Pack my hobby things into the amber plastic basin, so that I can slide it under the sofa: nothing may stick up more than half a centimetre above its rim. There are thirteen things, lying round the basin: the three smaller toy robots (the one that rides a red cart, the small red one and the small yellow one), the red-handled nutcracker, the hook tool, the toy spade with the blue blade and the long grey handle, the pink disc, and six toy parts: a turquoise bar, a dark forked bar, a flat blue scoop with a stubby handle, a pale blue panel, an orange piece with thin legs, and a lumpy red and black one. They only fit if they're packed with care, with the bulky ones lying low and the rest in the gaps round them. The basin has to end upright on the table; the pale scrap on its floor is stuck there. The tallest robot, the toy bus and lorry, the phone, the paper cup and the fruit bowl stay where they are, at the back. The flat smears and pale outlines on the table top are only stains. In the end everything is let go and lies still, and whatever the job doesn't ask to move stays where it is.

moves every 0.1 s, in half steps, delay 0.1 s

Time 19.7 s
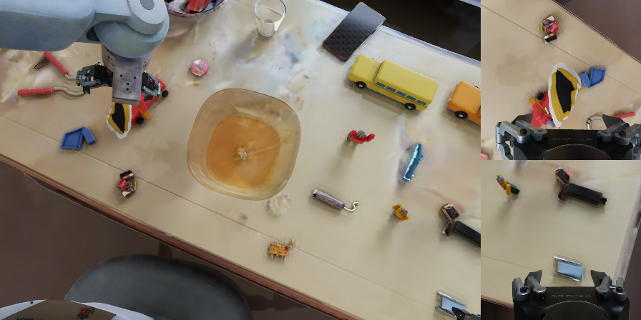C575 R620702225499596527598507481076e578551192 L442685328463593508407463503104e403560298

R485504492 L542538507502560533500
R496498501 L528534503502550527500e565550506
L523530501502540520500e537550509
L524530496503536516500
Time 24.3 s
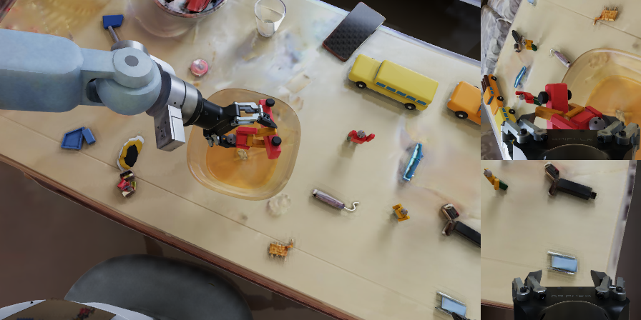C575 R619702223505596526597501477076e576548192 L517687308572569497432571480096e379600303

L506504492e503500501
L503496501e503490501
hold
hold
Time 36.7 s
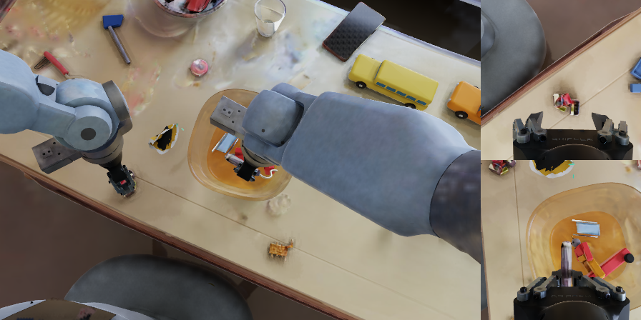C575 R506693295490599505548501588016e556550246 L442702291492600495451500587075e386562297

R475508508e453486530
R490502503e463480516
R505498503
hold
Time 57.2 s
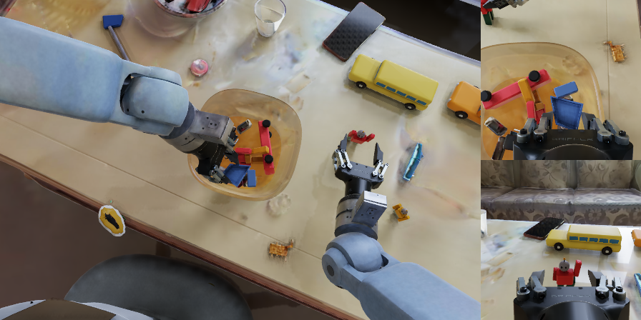C575 R572702316524542587596501473067e589600205 L503705294538591486467499406044e399583305

R505526515e493504538 L497512499500500500509
R504516507499498498460 L497506499500500500506e510490499
R503508503499498498460 L497504499e510488499
R502504499500500500460 L496482501
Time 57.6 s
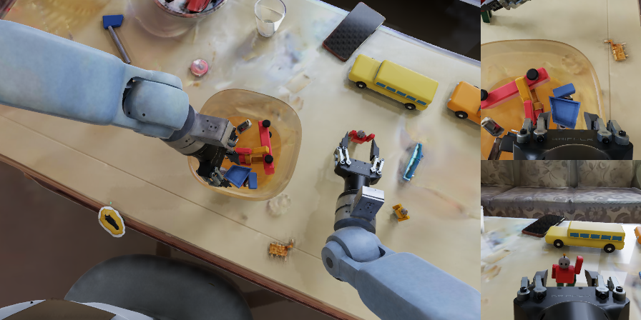C575 R573706319524542588596501473051e588601210 L503707294539591486467499406052e400583305

R499504498498500501460 L497460499
R499504498498500501460 L495428504
R499504498498500501460 L494408506
R493486498 L471432539499482498500
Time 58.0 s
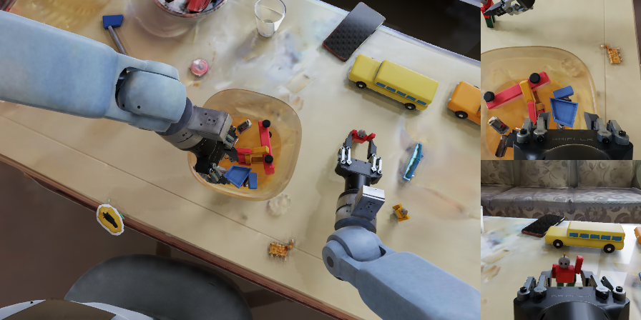C575 R574706319524542587596501473044e588601210 L502697294538591486467499406052e397577303

R489468497 L447466565499464496500e436464483
R477458501494486502490 L423500586499442496500e421482483
R470464503489474504490 L416512592501430497500
R478472503482462504490 L409522588499426498493
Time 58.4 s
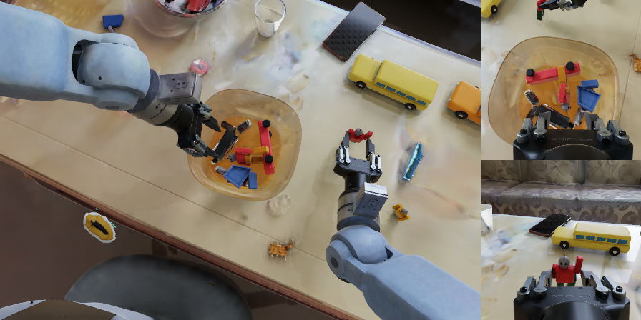C575 R570702318518546587598501480044e589597205 L492691310544590499499500400052e385571300

R478478505478454503490 L413522583499426496493
R494480506475450500490 L416520584501426496493e445516486
R494482508474446498490 L418520585501424496500e461516489
R501482510475446493490 L415522588503426497500
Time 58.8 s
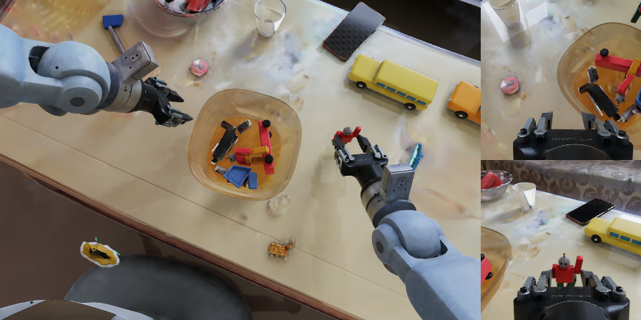C575 R562700317486562577599503516044e590591195 L475694330540588524552500414045e371576298

R501486508472444490490 L416522590503426495500
R497486509472442486490 L418520592503424497495
R497488511473440481490 L417518596504422499495
R497490509476440478490 L421520593504424499494
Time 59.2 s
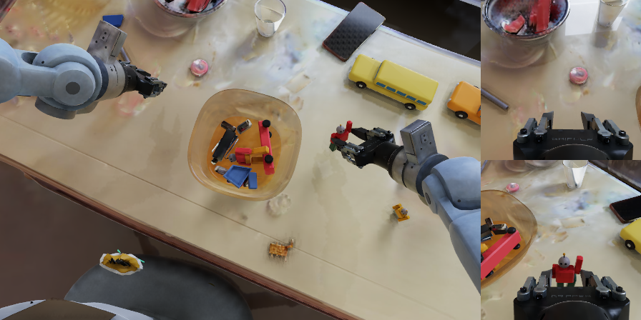C575 R559699316462578550583505556044e588585205 L457698349522587544589500455042e367582298

R497490511477440476490 L421520595506426498500
R494492508479438473490 L421520595506426498495
R490490509483438472490 L421518595506426500500
R490490509488438468490 L432516583504436501500e530562514
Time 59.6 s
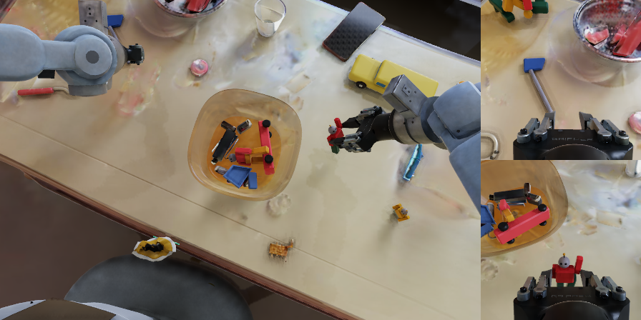C575 R556698316461591517550506586044e580578228 L440702368496585553600500508036e372589300

R490492507490436468490 L443514571504446501500e526566508
R483490507491436467490 L455514555502456499500
R485492507495436466490 L464512545502464499500
R480490504500436466490e458470539 L478506530502480499500
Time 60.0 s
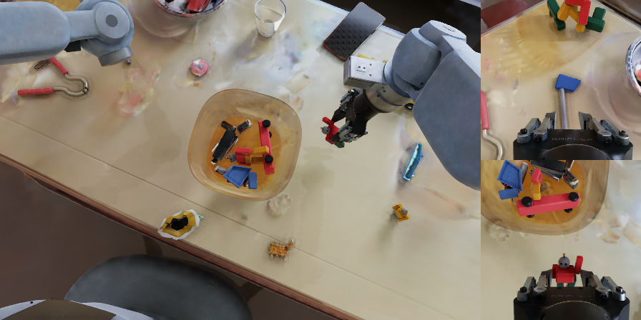C575 R554697316482598496508506600044e569571244 L428704381476584549590500543035e377599302

R477492499502436468490e462468527 L491504511500492500500e499526498
R468492500507436470490 Le492524496
R470492499509434470490 L501506496
R471494495512434471490 L496504499
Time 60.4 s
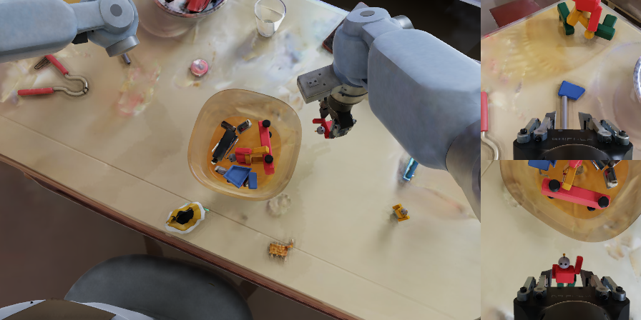C575 R552696318509600498464506593044e561564250 L427704383473583548588500548035e379603302

R471494495516434472490 L496502501
R470496493519436475490
R469496489520436477490
R471496488521438481490e505476477
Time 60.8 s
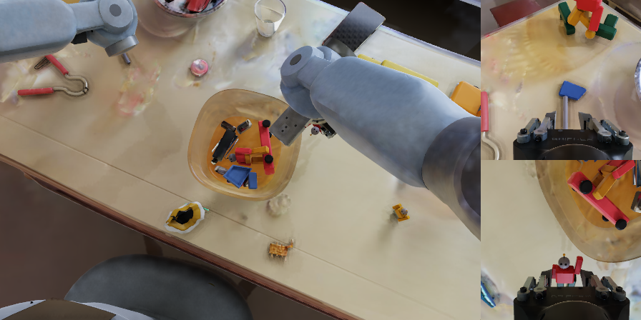C575 R548695319526594520427506568044e556556250 L427704383473583548587500549035e379603302

R471496488522438484490e513484475
R475500487520450491490
R481500485519458494490
R485498492517464494490
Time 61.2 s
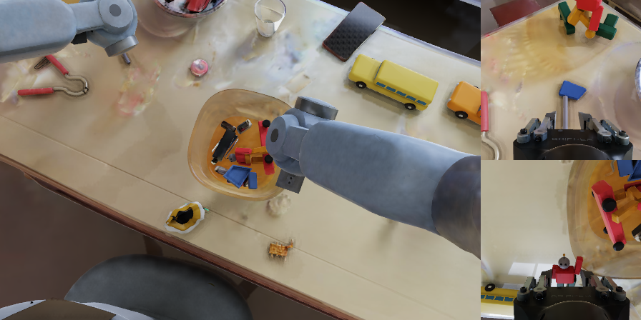C575 R543693320523586546406506534044e557552246 L427704383473583548587500548035e379603302

R487500492516466497490
R492500494508482499490
R501502491 Le495508497
Le495508497
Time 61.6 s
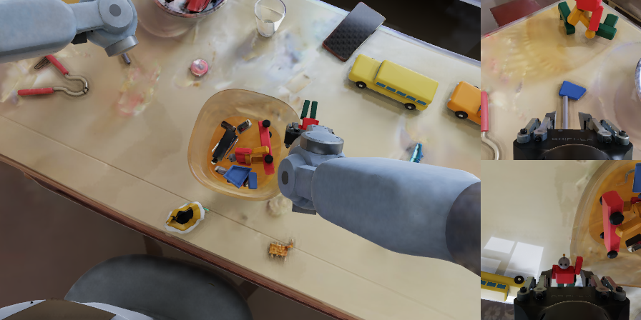C575 R542694319515581556402506517044e559552244 L427704383473583548588500548035e379603302

R498496501
R498496501
hold
hold
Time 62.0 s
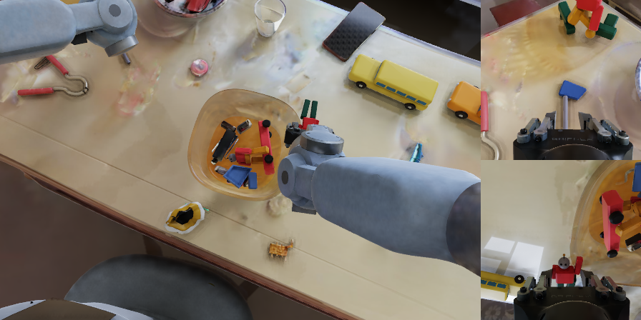C575 R542693319515581556402506517044e559551244 L427704383473583548587500549035e378604302

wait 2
R482498495497496499490
R462498491496492499490
R431496487494486500490
R414494480491484499490
R393492476489480499490
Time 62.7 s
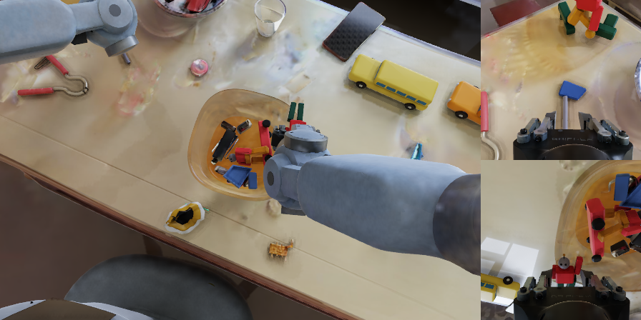C575 R532693317512583554401507511044e555550246 L427704383473583548587500548035e378604302

R385492474487478500490
R382492473487476500490e468494523
R383492475490476501490e471500522
R389500475490478501490
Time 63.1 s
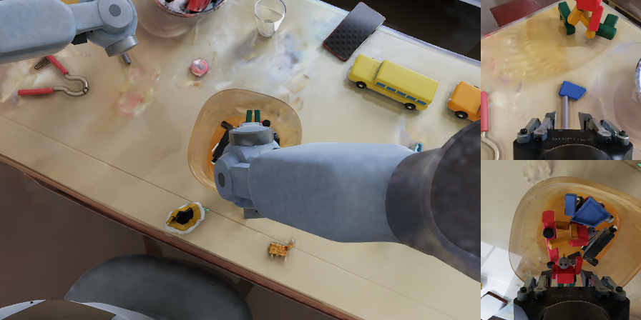C575 R510691312505587548400508495044e548548251 L427704383473583548587500548035e378604302

R397508474490480501490
R434536484496488501490e488544540
R466564492e504572545
R490572495
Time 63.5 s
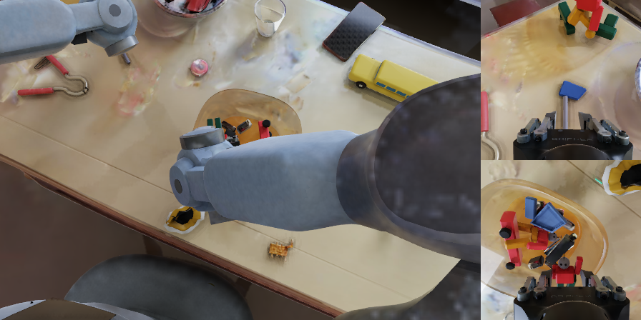C575 R493695308499589545402507483044e542551257 L427704383473583548587500548035e378604302

R496558499
R503542503
R503534501e522546510
R501518504500502500514e528538502
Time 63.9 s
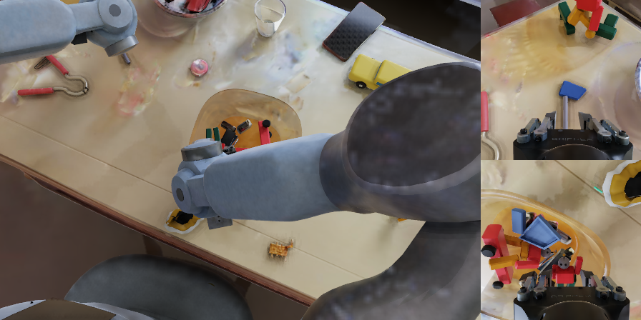C575 R492705308499590545402507483044e543561263 L427704383473583548587500548035e378604302

R500510500498502501514
R499504503500500500512
R501502502
R501482502
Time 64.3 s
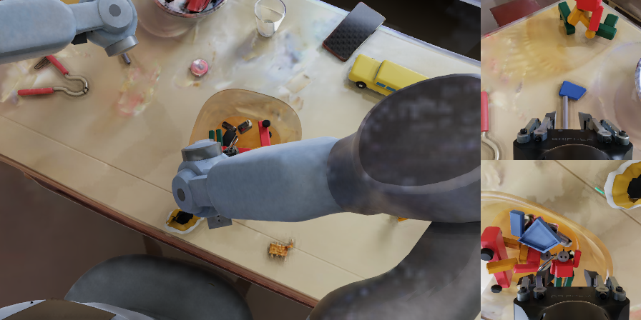C575 R492707307499590544402507484056e546565263 L427704383473583548587500548035e378604302

R501460502
R506428500e535458457
R511410496e542448440
R551434482505514503500
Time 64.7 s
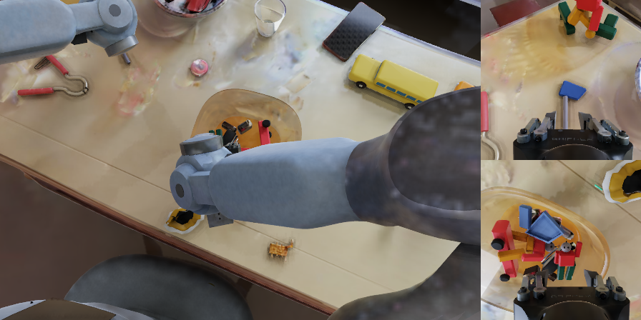C575 R493697307500590544402507484056e550560257 L427704383473583548587500548035e378604302

R588468467510526505500
R619502447510538505500
R627510444512546505500
R630514439509550503500
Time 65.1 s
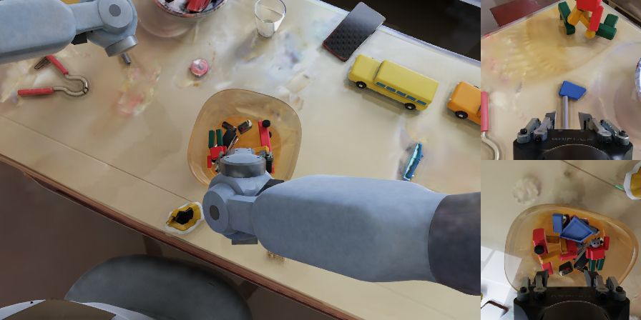C575 R512691302507586550400505506056e563557243 L427704383473583548587500548035e378604302

R630514439509552503500
R629512444509554503500
R631514443507554502500e563544408
R631514445504556501500e559548403
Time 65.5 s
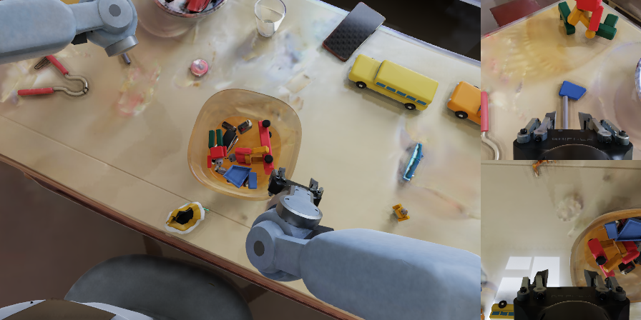C575 R539693291525583551409501542056e575562228 L427704383473583548587500548035e378604302

R630514446503558501500
R633512449502560499500
R636510452504560499500e531546414
R619510458501552497500e527548422
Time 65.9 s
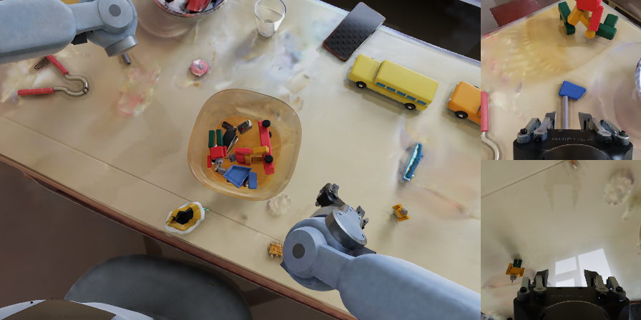C575 R565695279543582538434499575056e584570211 L427704383473583548587500548035e378604302

R602508465499546498500
R578506475500536500500
R567504479500530500500
R539502490499516498500
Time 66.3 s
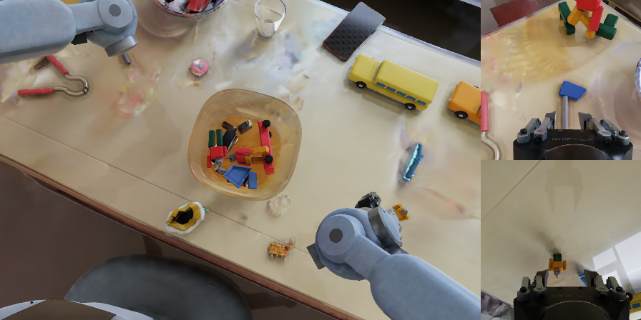C575 R583697272552582523459500591056e588577200 L427704383473583548587500548035e378604302

R517498501501506497500e503514491
Re503512491
R501504497
hold
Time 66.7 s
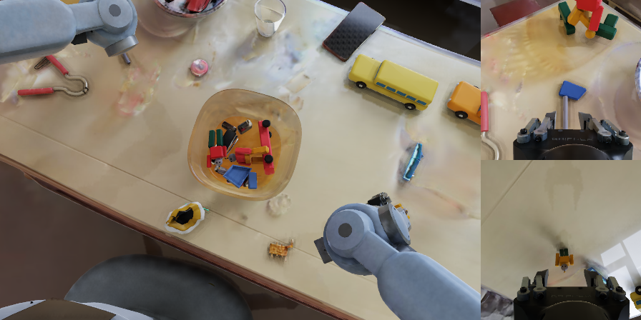C575 R586697271554582521463500593056e588579198 L427704383473583548587500548035e378604302

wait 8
L494514508
L488530516
L485544524
L484552528
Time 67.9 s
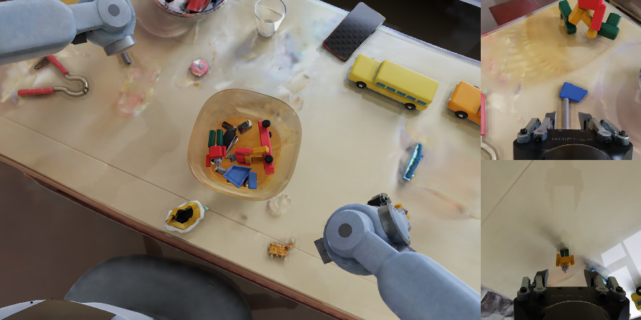C575 R586697271554582521463500593056e588579198 L425708386473584548587500549035e379606302

L485544524
L487536519
L493528517
L492526515
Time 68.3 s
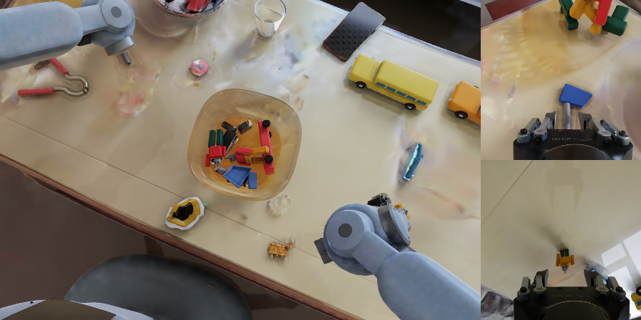C575 R586697271554582521463500593056e588579198 L422716390473584548587500549035e382611302

L494516508501500502465
L499508503501500502465
L504504501500502500476
L503502501500502500492
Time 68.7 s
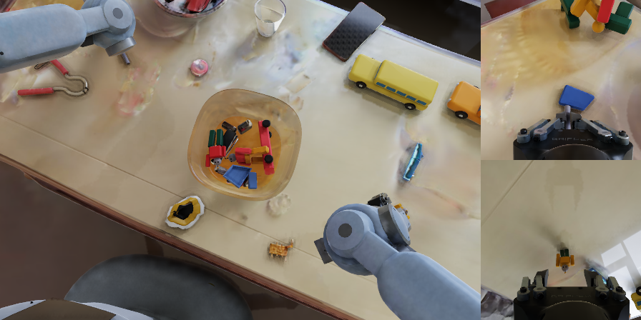C575 R586697271554582521463500593056e588579198 L421718392473583548587500549008e383612302

L502502499500500500492
L502502499500500500492
L502482499
L502464499
L506430498
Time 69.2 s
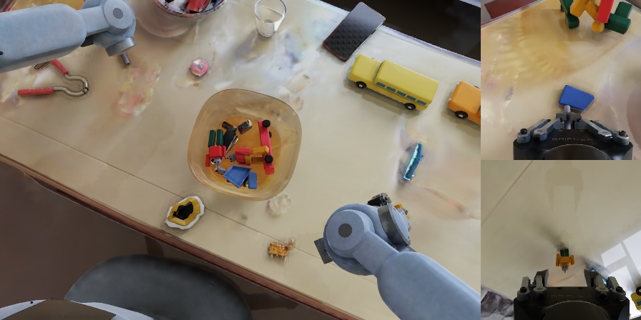C575 R586697271554582521463500593056e588579198 L421717391473583548587501548008e382611302

L508408498
L536414476501520497492
L558432452501540497492
L575458427500560500492
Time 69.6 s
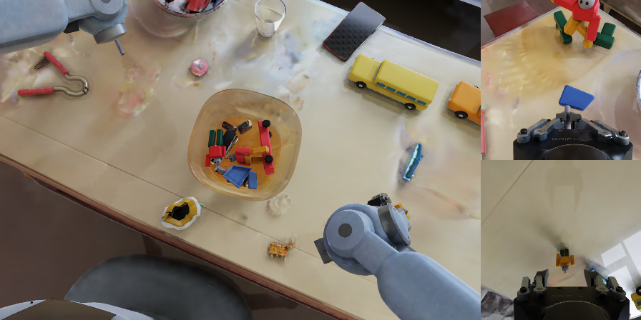C575 R586697271554582521463500593056e588579198 L425702388477583550591501541008e376603301

L583468419500572500492
L583474412500576500492
L581474411499576498492
L582478408497576499492
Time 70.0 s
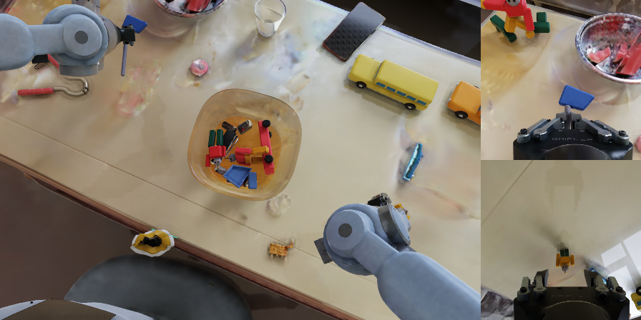C575 R586697271554582521463500593056e588579198 L441696373504583556600501492008e364595297

L579478412500576500492
L579482412500574500492
L577484412500574500492
L577486414500574500492
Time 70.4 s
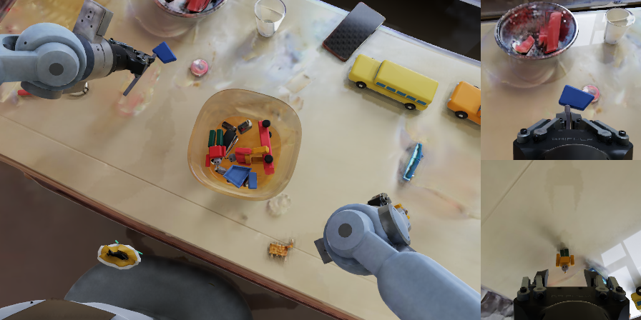C575 R586697271554582521463500593056e588579198 L458693355533583545580500441008e357590294

L574488417500574500492
L574492417500574500492
L575494419501572502492
L575496421501572502492e566460527
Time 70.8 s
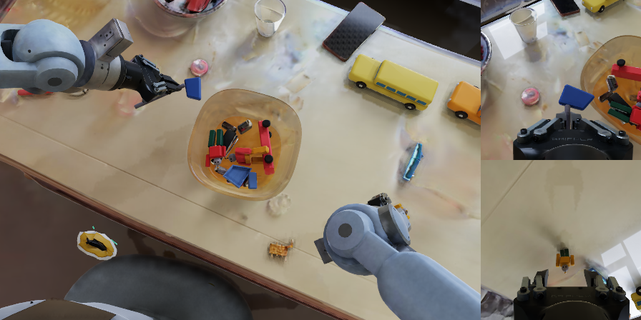C575 R586697271554582521463500593056e588579198 L474691337552583521538500407008e360585295

L578496422500574500492e581462529
L573500428503574501492
L572504429503572501492
L573506428502572499492
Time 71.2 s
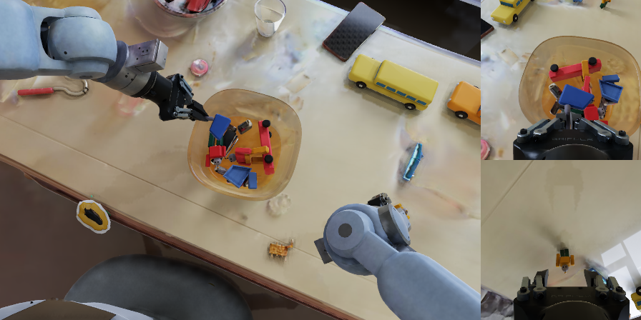C575 R586697271554582521463500593056e588579198 L490691318555583491484500401008e376580300

L574508430502570499492
L563510442503558501492
L554508451502548499492
L546506460500542500492e567532506
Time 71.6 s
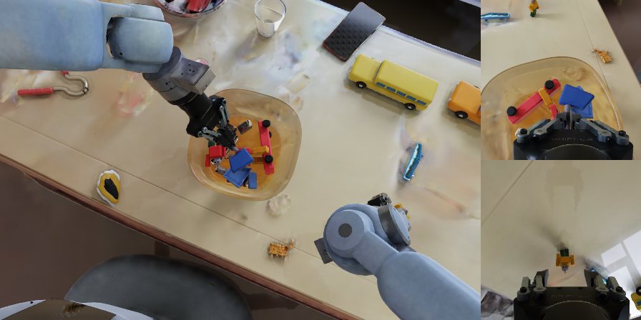C575 R586697271554582521463500593056e588579198 L503693303545583468441500419008e396581304

L545506462500538500492e562538503
L533500479499520498492
L515498495501506497492
L503498503
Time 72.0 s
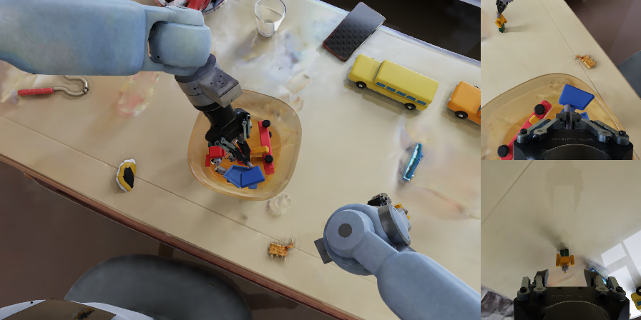C575 R586697271554582521463500593056e588579198 L509694297537583459425500433008e407586305

L503496501
hold
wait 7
R509514503 L502518499
R520530508 L502534499502498499492
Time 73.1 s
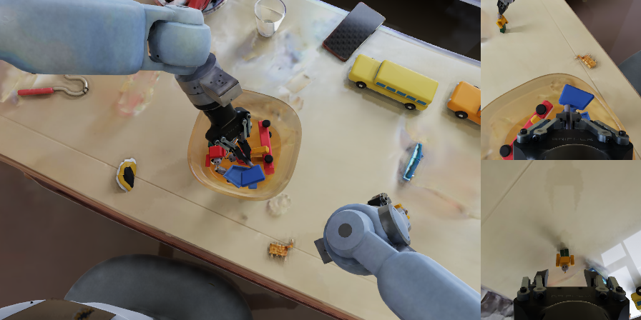C575 R586698271554582521463500593056e588579199 L510694297537583459425501434008e407586305

R530544509 L501544497
R535548512e502526514 L498544494e495542504
R532542509e502528508 L499536496e492544502
R525536505 L501526496
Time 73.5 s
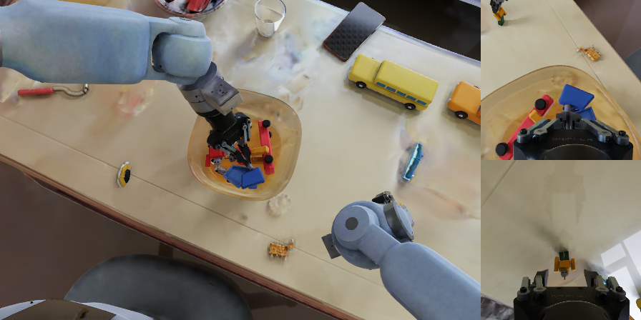C575 R591705274554581521463500593056e588582202 L510702297538584461425502433008e407591305

R518528505 L502516499500498500514
R516524505 L500510500500498500509
R510516505500498500460 L499506498500500500507e490518501
R504508501500498500460 L499504498e488522502
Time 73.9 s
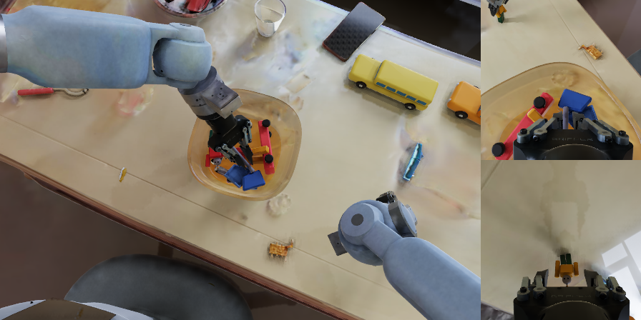C575 R595711275554581521463500593051e588585204 L510704298538584461426503433016e406594305

R500504500500500500460e503514489 L501482496
R499502498498500501464e504516486 L499462498
R499502498498500501464 L498428501
R499502498498500501464 L499408503
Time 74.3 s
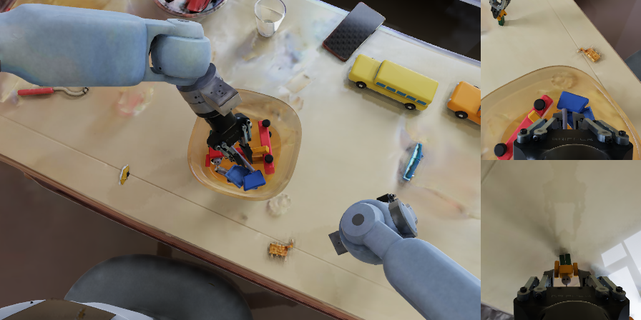C575 R596711275554581521463500593037e589586203 L510699297538584461426502433016e403594305

R499482498 L488412529501484508505e463458497
R499462498 L473428553503468516505e459464496
R493430504e504500440 L461454574502448520512
R486410509e503502432 L454474586504434524509
